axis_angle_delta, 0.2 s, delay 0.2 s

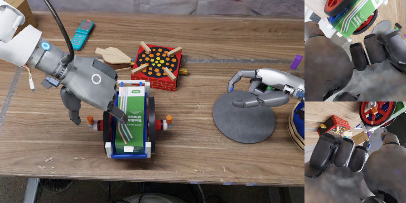R 433 -195 230, -18 83 -53, -98 -19 5, 31, tips -53 -140 239, -50 -179 238, -21 -141 139, -5 -146 136, 10 -155 126. L 353 135 259, 18 4 -98, 7 -100 -3, 86, tips -58 115 230, -59 216 229, -19 147 133, 3 148 132, 18 156 121. Camera -6 14 848, 56 0 -83, 1 -100 1

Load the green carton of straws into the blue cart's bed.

right position: 0.0 0.0 0.0; gripper: 3.3; thumb: 0.0 0.0 0.0; index: 0.0 0.0 0.0; middle: 0.0 0.0 0.0
left position: -0.2 4.8 2.0; rotation: 0.01 -0.74 0.67 0.5; gripper: 8.8; index: 0.0 -0.1 0.0; middle: 0.0 0.0 0.0; ring: 0.0 0.0 0.0
